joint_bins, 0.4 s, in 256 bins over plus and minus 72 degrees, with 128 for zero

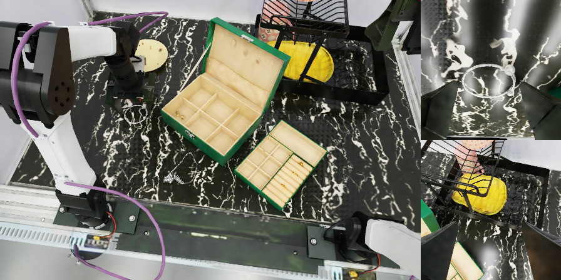R joints -2 62 75 -33 -14 -3, 337 -276 341, 92 21 -34, 21 -98 -3, 84. L joints -2 108 70 -48 0 -8, 313 291 15, 7 1 -100, 10 -99 0, 82. Camera -121 8 679, 47 6 -88, 12 -99 0

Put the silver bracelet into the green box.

128 128 128 128 128 128 255 128 128 128 128 128 128 127
